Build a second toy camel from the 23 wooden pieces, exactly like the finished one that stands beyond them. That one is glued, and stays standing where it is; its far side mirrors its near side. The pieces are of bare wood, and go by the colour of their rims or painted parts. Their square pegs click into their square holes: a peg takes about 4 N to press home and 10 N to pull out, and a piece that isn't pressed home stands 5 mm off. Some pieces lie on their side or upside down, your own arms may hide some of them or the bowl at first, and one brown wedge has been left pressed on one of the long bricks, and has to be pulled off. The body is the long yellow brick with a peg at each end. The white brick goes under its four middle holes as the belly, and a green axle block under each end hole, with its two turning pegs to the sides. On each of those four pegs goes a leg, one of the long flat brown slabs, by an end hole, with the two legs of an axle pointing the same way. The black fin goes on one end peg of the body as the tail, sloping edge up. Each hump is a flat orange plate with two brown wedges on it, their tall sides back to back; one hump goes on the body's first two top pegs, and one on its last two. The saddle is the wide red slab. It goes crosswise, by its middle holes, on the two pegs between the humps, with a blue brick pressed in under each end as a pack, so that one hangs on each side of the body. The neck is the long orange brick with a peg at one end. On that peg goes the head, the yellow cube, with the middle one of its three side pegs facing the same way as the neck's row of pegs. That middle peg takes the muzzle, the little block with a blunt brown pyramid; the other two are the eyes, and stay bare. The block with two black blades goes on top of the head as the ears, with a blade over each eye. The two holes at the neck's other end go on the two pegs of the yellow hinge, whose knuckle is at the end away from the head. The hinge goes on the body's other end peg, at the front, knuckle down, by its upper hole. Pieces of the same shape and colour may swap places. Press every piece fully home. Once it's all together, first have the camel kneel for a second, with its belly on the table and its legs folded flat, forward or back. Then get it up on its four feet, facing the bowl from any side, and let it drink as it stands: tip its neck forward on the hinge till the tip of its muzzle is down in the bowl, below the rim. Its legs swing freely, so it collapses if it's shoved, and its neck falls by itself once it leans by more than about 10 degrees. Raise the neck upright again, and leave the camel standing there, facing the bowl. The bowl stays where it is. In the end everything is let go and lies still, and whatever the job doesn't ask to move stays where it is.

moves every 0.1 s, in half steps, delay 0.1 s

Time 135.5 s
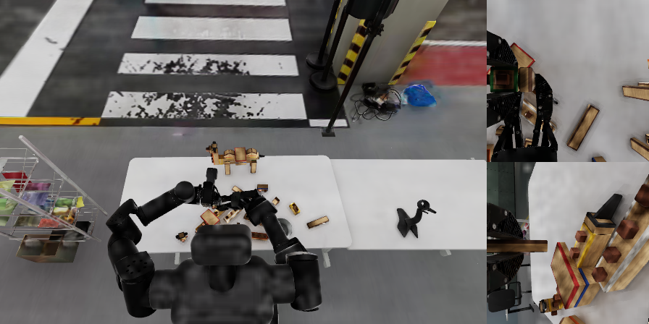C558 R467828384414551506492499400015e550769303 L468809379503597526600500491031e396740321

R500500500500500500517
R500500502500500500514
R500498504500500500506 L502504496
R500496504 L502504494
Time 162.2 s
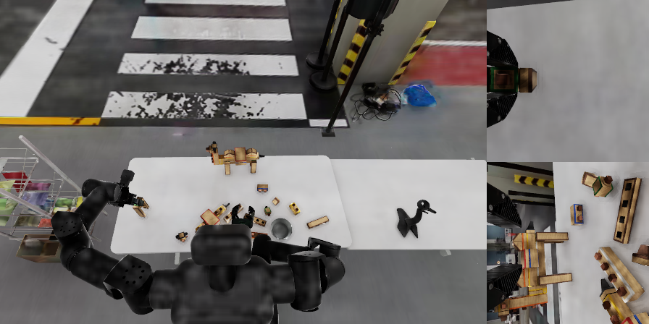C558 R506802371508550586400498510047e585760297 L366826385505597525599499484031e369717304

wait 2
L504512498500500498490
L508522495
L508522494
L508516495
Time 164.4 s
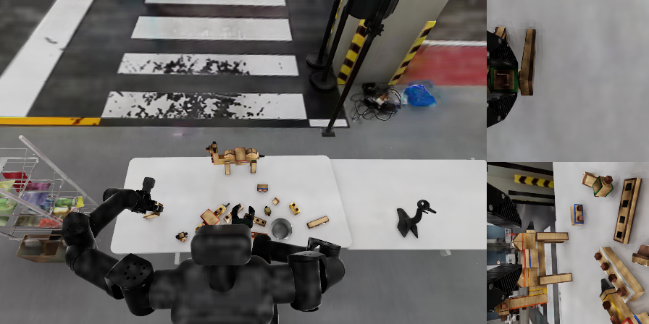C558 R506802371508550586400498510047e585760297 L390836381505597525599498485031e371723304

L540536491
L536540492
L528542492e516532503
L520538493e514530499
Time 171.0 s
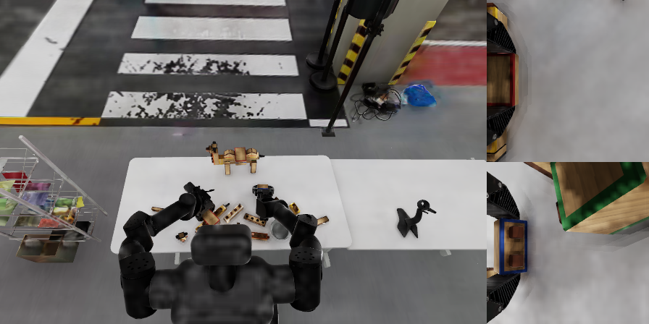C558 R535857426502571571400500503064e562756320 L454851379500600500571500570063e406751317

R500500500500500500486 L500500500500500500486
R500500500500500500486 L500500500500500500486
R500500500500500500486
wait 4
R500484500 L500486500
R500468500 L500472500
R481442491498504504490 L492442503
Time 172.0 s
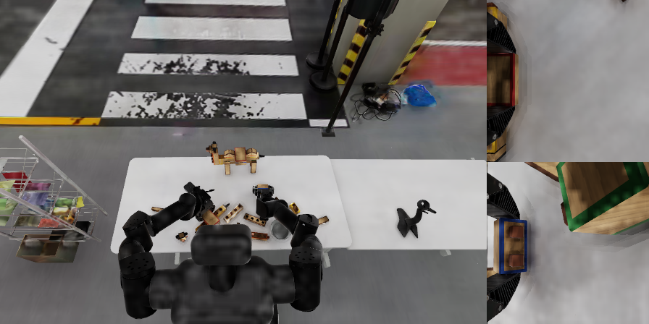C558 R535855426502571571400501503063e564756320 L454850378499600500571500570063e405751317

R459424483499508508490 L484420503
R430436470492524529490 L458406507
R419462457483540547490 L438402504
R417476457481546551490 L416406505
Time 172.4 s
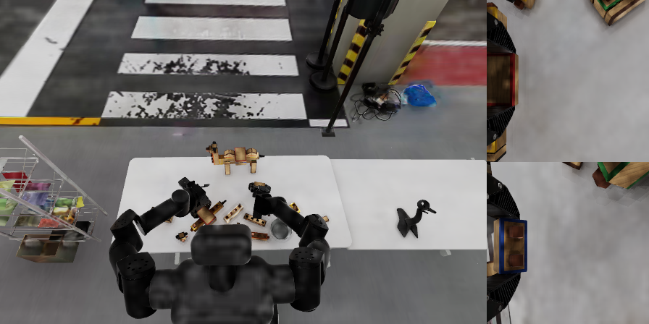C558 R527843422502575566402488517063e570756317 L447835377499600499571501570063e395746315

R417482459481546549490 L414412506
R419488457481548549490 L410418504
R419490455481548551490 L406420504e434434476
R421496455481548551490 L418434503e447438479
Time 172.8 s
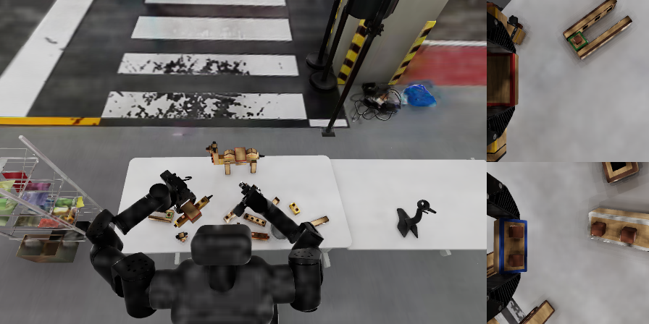C558 R511839414495583556424461552063e564762312 L429818377500600499571500570063e382737310

R423498455479548551490 L428446505
R421500455479548549490 L466472500
R423500455479548549490 L488488503
R421502453479548551490e454518467
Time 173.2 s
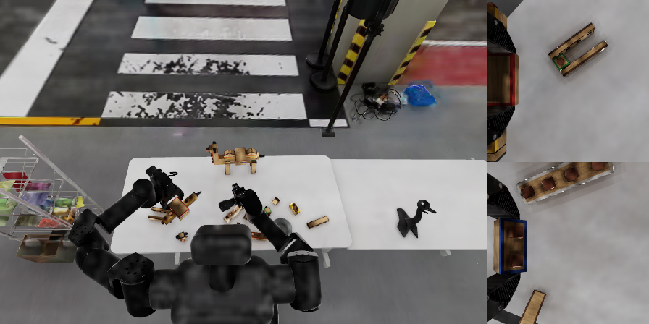C558 R495839405483586548464449578063e553768304 L418810378500600500571500571063e374728307

R423502457479550551490e458514471 Le496482506
R423502457481546547490 Le494478506
R417504455479546549490 L496498502
R423512455477548550490
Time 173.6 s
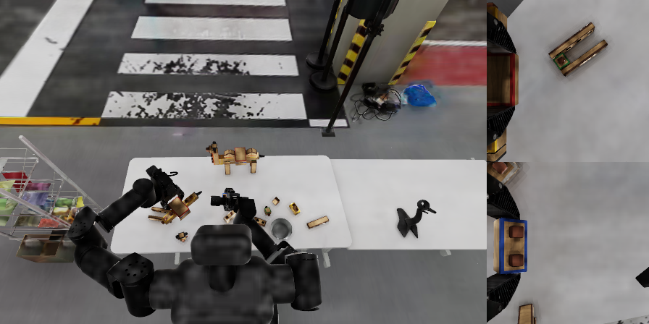C558 R479839397468583545512457589063e543771297 L418810378500600501571500570063e374726308

R427512457479548549490
R427512457481546547490
R425516457481546547490
R425538457484538537490 Le496482506
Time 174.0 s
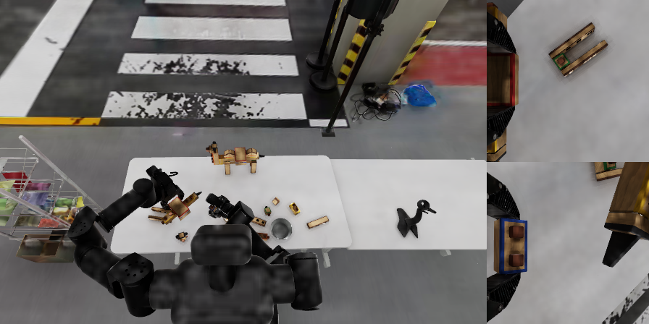C558 R463842388454575547555483582063e539772294 L418810378499600500571500570063e374726308

R427558457486530529490 Le496482506
R458562471491514515490
R492550493
R504524504
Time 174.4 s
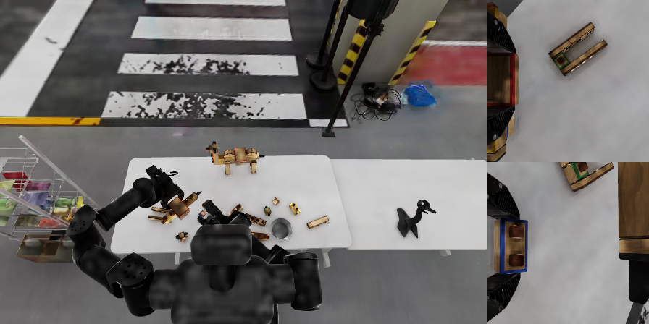C558 R451852382449571549570501571063e538772295 L418809378500600501571500570063e374724309

R502508502
hold
hold
hold
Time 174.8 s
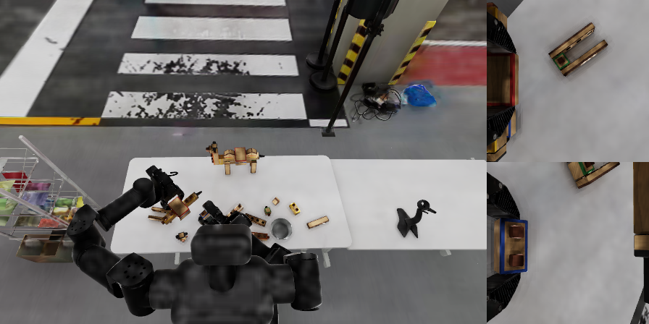C558 R452854382450571549570500571063e538771296 L418810378499600500571500570063e374724309

hold
R500504500
R500510500
R502514498
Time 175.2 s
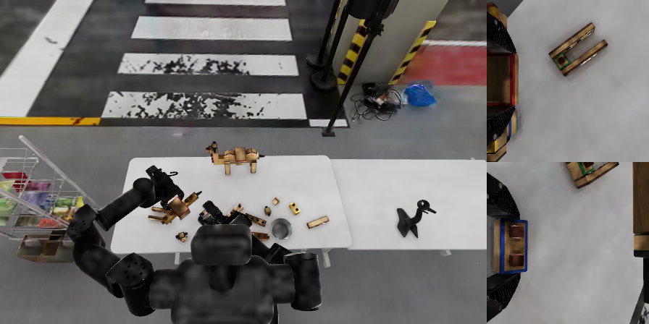C558 R452854382449571549570500571063e538771296 L418810378500600500571500570063e374724309

R502512500e511494519
R500512500e512492523
R504510504
R502508500
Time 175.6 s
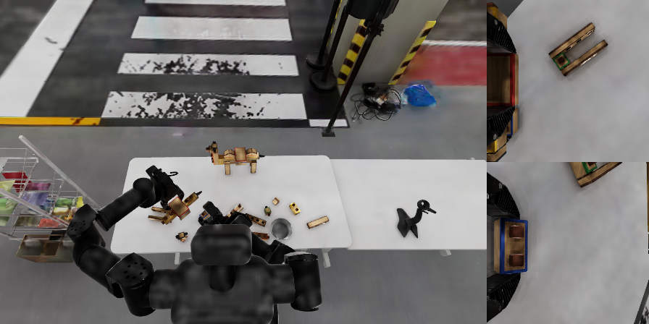C558 R451856382449571549570501571063e539770299 L418810378500600500571500570063e374724309

R502504498
Re505498508
Re505498510
hold
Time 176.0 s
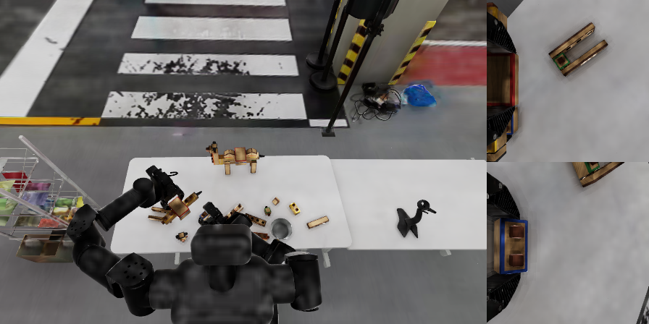C558 R452857381450571549570501571063e540770300 L418810378500600500571500570063e374724309

hold
hold
hold
hold
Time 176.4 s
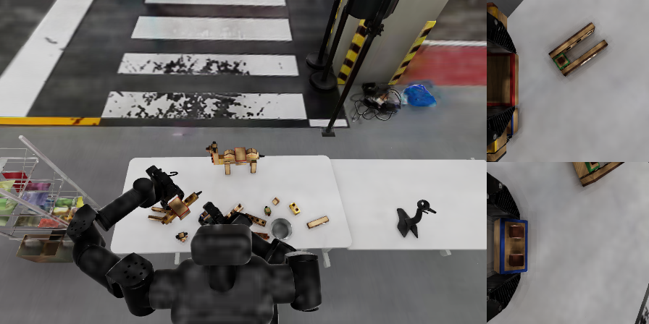C558 R452857382450571549570500571063e540770301 L418810378500600500571500570063e374724309

hold
hold
hold
R500500502500498500517
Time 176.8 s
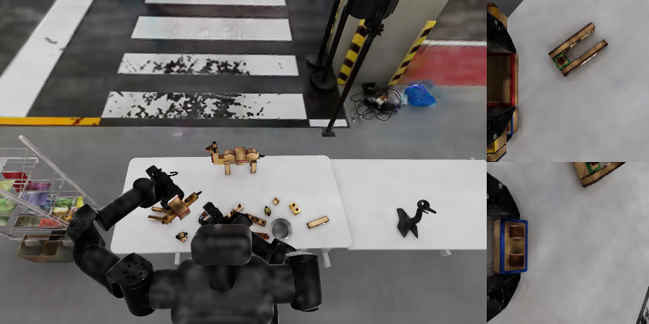C558 R452857381449571549570500571063e540770301 L418810378500600500571500570063e374724309

R500500502500498500517
R500502500500500500515
R500504498500500500507
hold
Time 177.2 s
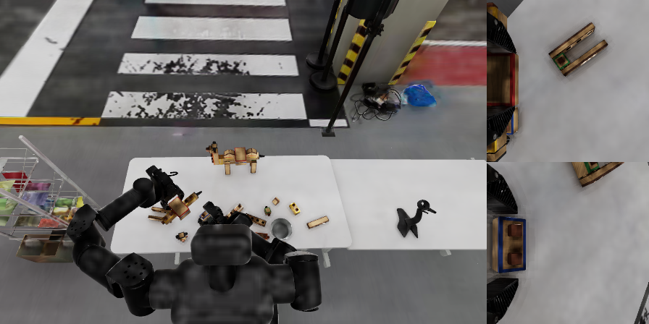C558 R452857382449571549570500572079e540770301 L418810378500600500571500570063e374724309

hold
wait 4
R506486496
R509472491
R521446485
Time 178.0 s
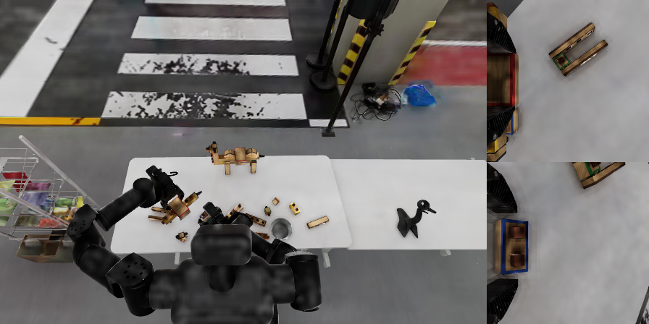C558 R452856381449571549569500572079e543770300 L418810378500600500571500570063e374724309

R529428480
R560418474e597498484 L526516502
R586416468e617492478 L552530505
R612428469 L584550503
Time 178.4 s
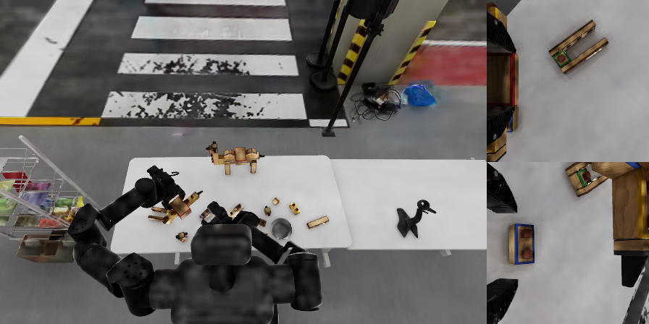C558 R461843375449571549570501572079e557770296 L422811379500600501571500571063e376725310

R612434465 L594562504
R601450474 L600572504
R583462481 L594578504e571538542
R543478489 L578590501e572540533
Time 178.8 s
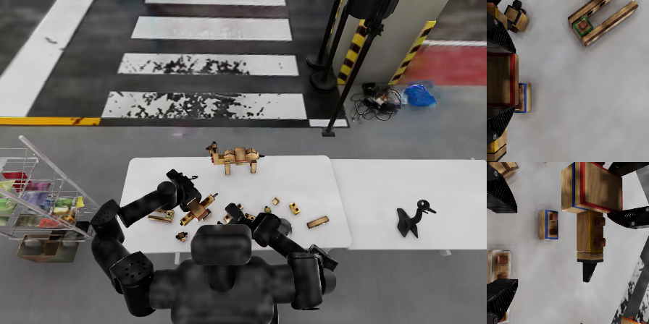C558 R482832369449571549570501572079e578767289 L441823380500600501571499570063e387733318

R516492499 L564598502
R500496500 L532580498
L508556495
L494528500
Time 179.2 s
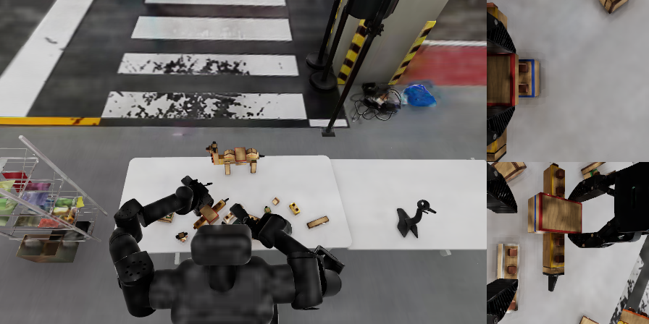C558 R486830368449571549570500572079e582765287 L453839381500600501571499570063e399740323

L498510498
hold
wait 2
L502512498
L502520496
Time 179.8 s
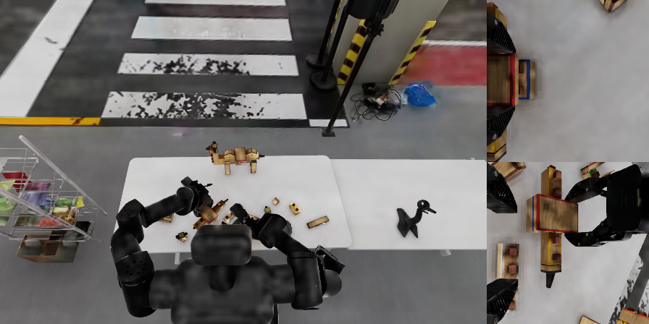C558 R486830368449571549570500572079e582765287 L452842381500600501571500571063e400741323

L502522494
L502520496
L502516496
L502514496
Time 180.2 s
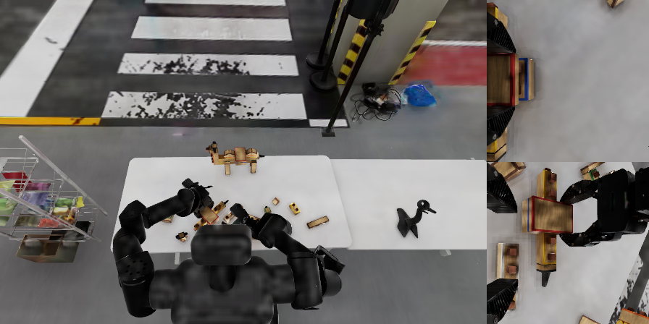C558 R486830368449571549570500572079e582765287 L452845380500600501571500571063e402743323

L500516496
L500512500
L496508502
L496504502
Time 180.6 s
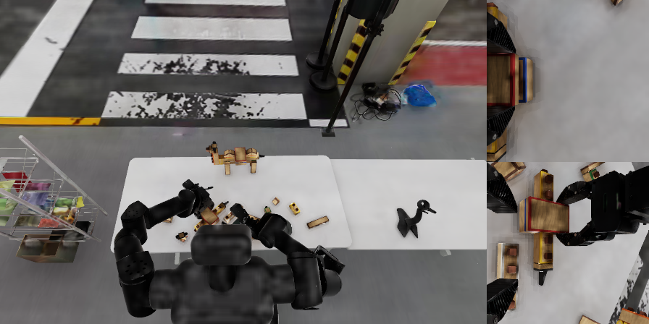C558 R486830368449571549570500572079e582765287 L452848380500600500571500570063e403743323

hold
hold
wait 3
L500502500502498500490
L498502498
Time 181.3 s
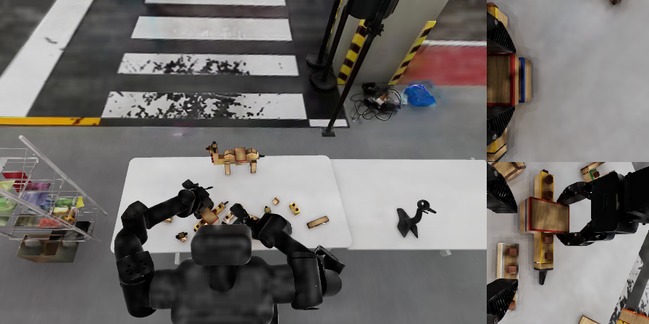C558 R486830368449571549570500572079e582765287 L452848380500600501571500571063e403744323

L500504496
hold
L500504502
L500504502
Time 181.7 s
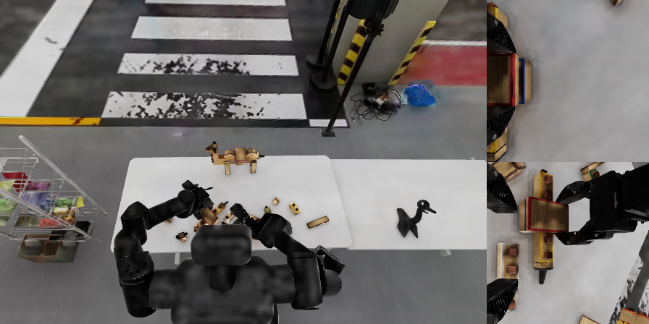C558 R486830368449571549570500572079e582765287 L452848380500600501570499571063e403744322

L500504500
L500506498
L500506498
L500506500
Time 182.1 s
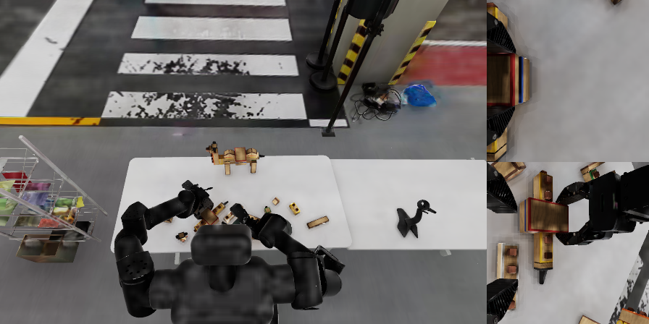C558 R486830368449571549570500572079e582765287 L452849380500600501570499571063e403744322

hold
hold
hold
hold
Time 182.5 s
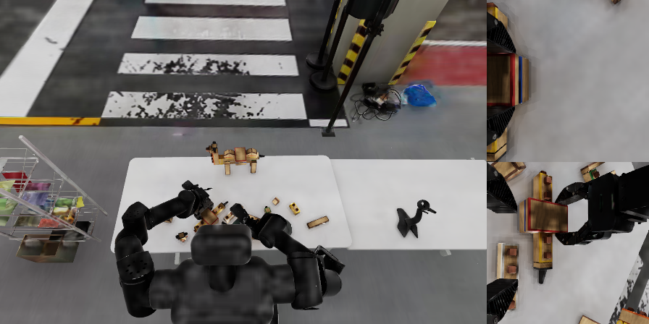C558 R486830368449571549570500572079e582765287 L452850380500600501570499571063e403744322

L500504498
L498506498
L498508496
L498510494
L498512494
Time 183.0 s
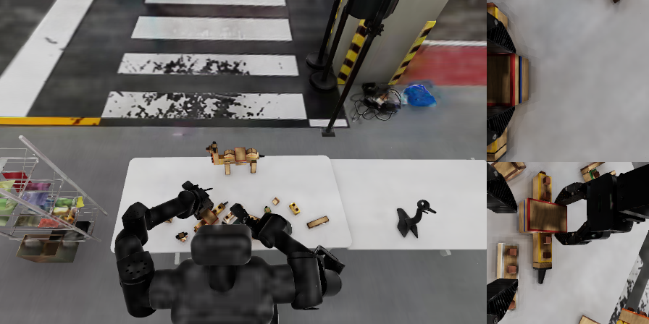C558 R486830368449571549570500572079e582765287 L452850380500600502570499571063e404744322

L497514492498498502490
L495514490
L495514490
L495512490
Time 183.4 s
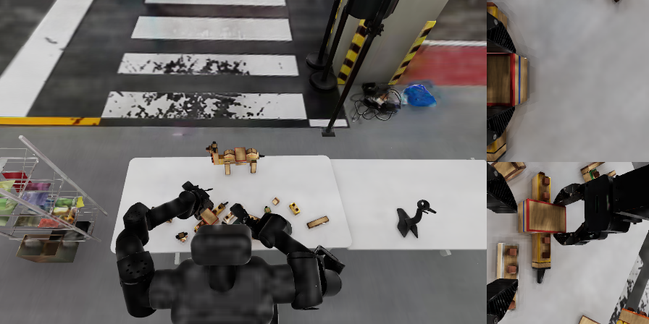C558 R486830368449571549570500572079e582765287 L452851380499600502570499572063e404745322

L495510490
L498506494
L498502496
L500502498
L500500500
hold
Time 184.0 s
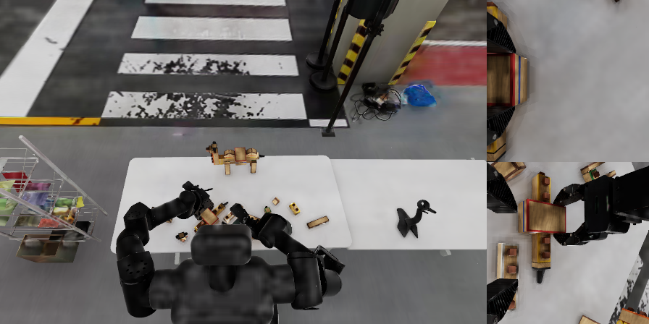C558 R486830368449571549570500572079e582765288 L452851380499600501570500572063e405745322

hold
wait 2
R514504503507490490500 L500486498
R529510508515480479500 L500474498
R559520520524468470500 L512444507
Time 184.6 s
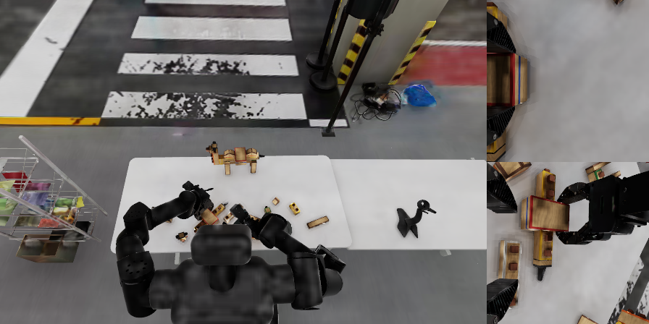C558 R488831369450571549566494575079e584763289 L452850380499600500570501572063e404744323

R582526527528458464500 L527420512502500498490
R606538529527458458500 L564416524
R606536531530458460500 L590426528504502498490
R602538530528458460500 L610442531
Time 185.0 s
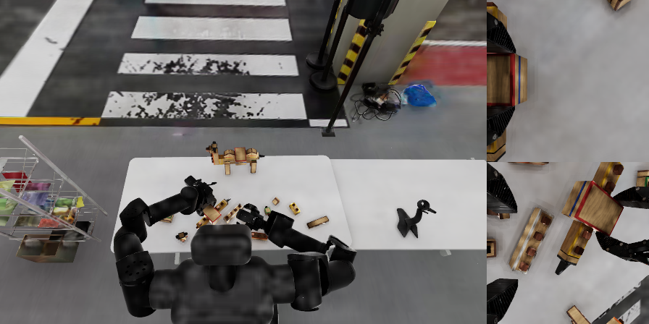C558 R505836374454573550537464586079e594753295 L459837382498600500570501572063e405741325

R602540528528458460500 L612454531504502498490
R574528521524466466500 L602488532502502500490
R555522513518474471500 L596516532
R520508505509484487500 L551534519
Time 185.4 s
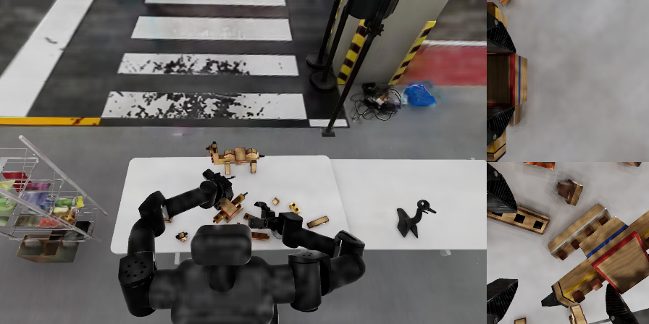C558 R522842379460575553502443582079e601746298 L482832387500600502572499570063e420741331

R510504501502496496500 L510536507
R504502502 L490524503
L500508500
R496498502
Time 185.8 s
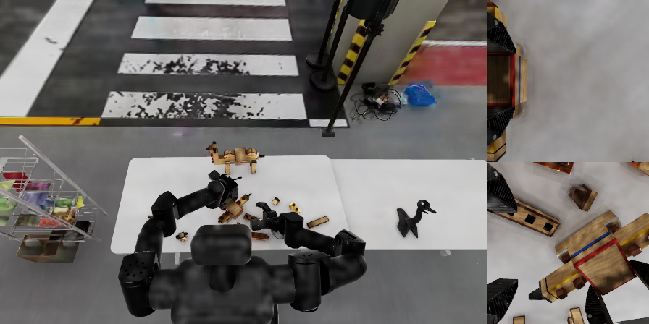C558 R524843379461575553496441581079e601745298 L486837389499600502571500570063e429742332

R496498502
hold
hold
hold
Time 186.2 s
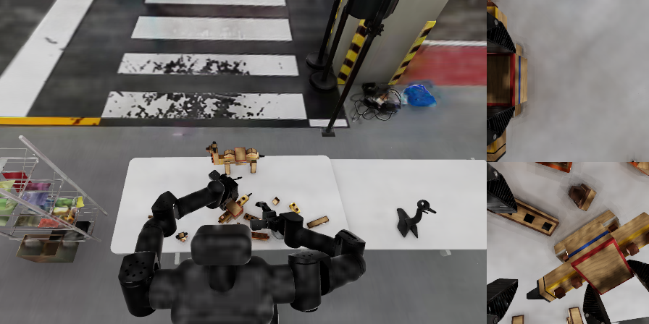C558 R524842380461575553496441581079e601745299 L486837389499600502571499570063e430742332

hold
L500504502
L500510500
L500512500
L500512498
L500512498
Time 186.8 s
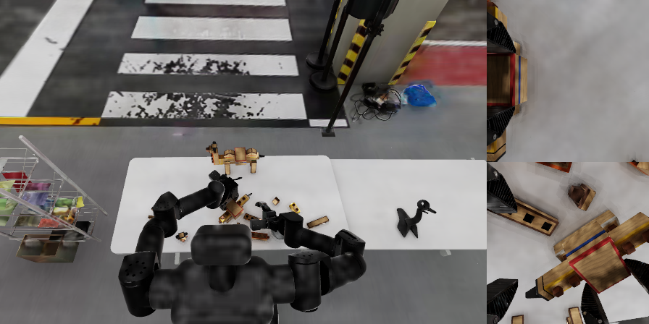C558 R524842380461575553496441581079e601745299 L486839389499600502571499570063e431742331

L498508498
L498504498
hold
hold
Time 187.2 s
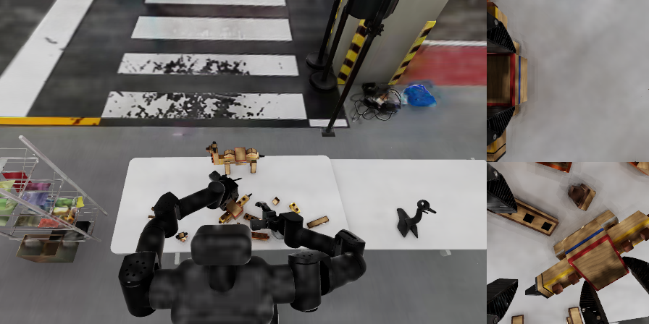C558 R524842380461575553496441581079e601745299 L486840389499600502571499570063e431742331

L498504496
L496504494500502502490
L498502496
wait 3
L498502498
L498502498498500498490
L500504498
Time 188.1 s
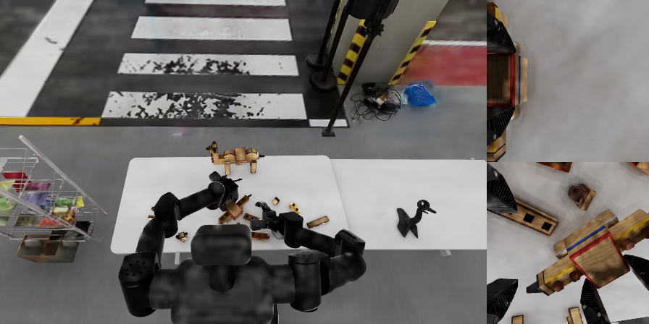C558 R524842380461575553496441581079e601745299 L486840388499600502572499569063e431743331

L498504500
L500504500
L502504500
L500504500
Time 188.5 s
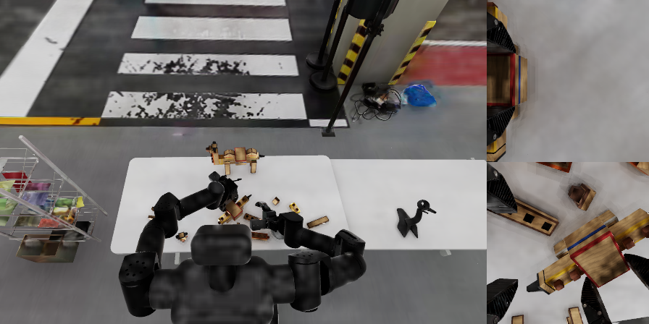C558 R524842380461575553496441581079e601745299 L485841388499600502572500569063e431743331

L500506500
L500508500
L500510498
L498506496
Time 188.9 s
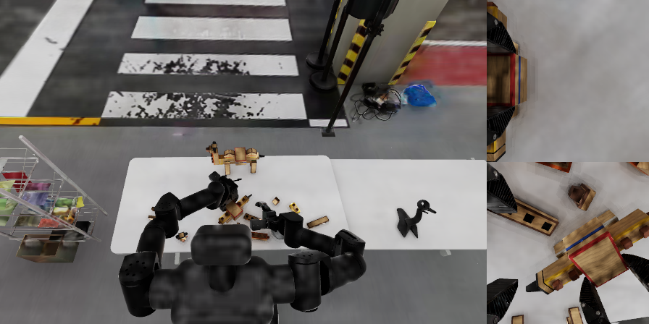C558 R524842380461575553496441581079e601745299 L486841389499600502572499569063e432743331

hold
hold
hold
L500502500500500500514
L500500500500500500513
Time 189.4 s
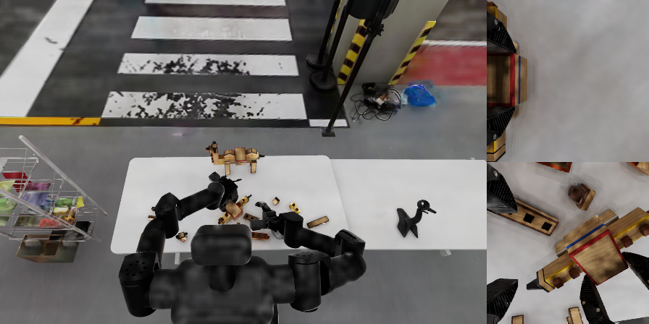C558 R524842380461575553496441581079e601745299 L485842388499600501572499569064e432743331

L500500500500500500510
hold
hold
hold
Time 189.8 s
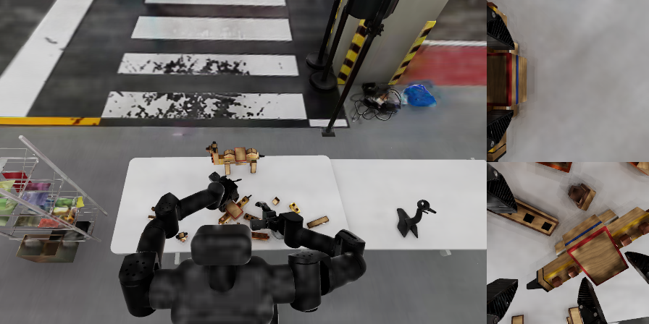C558 R524842380461575553496441581079e601745299 L485842389499600502572499569074e432743331

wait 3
L500486500
L500472500
L502464500
L506462498
L511476487
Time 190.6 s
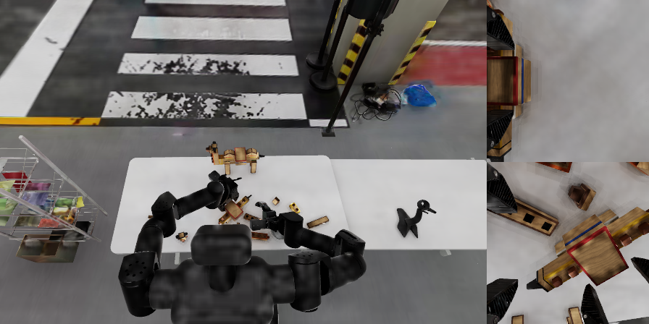C558 R524842380461575553496441581079e601745299 L485837388499600501572500569074e429742331

L515490483
L515500481
L509502483
L507500486
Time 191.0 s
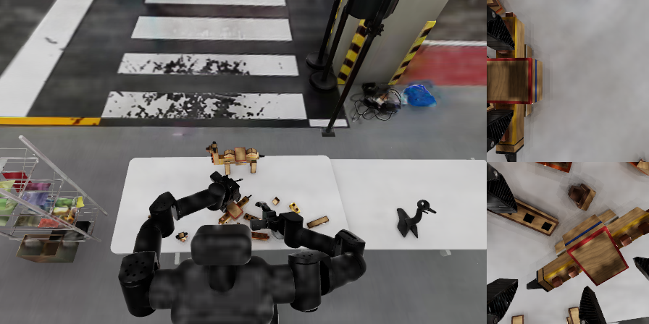C558 R524842380461575553496441581079e601745299 L488835385500600502572499569074e428742331

L505500488e498490506
L505502488e501488508
L504498494
L505498492
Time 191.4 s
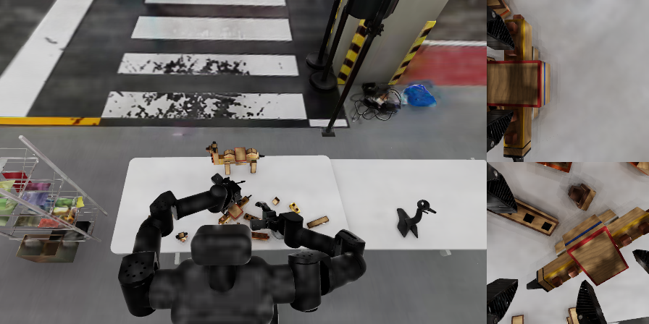C558 R524842380461575553496441581079e601745299 L490835382499600501572500569074e427741332

L504500496
hold
hold
hold
L498500500500498502460
